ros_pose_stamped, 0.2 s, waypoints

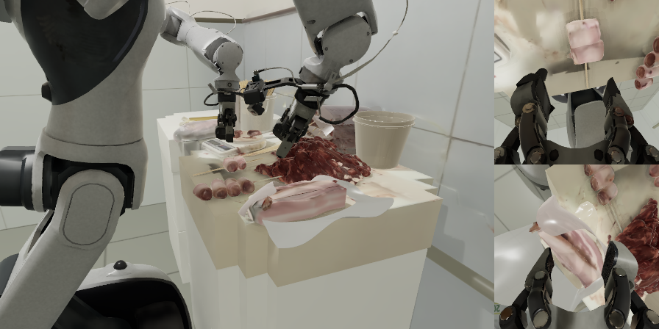R 321 -261 163, -26 39 -88, 49 84 22, 67. L 306 75 95, -8 -17 -98, -9 -98 18, 67. Camera 14 -831 355, 35 87 -34, 93 -37 0
right_pose: {position: {x: 0.3205, y: -0.2609, z: 0.1631}, orientation: {x: -0.229, y: -0.943, z: -0.161, w: 0.179}}
right_gripper: {position: 0.0670}
left_pose: {position: {x: 0.3062, y: 0.0749, z: 0.0953}, orientation: {x: 0.994, y: -0.047, z: -0.035, w: 0.087}}
left_gripper: {position: 0.0669}

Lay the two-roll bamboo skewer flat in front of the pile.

right_pose: {position: {x: 0.3203, y: -0.2610, z: 0.1628}, orientation: {x: -0.230, y: -0.943, z: -0.161, w: 0.179}}
right_gripper: {position: 0.0676}
left_pose: {position: {x: 0.2834, y: 0.0915, z: 0.1024}, orientation: {x: 0.990, y: -0.124, z: -0.009, w: 0.065}}
left_gripper: {position: 0.0680}
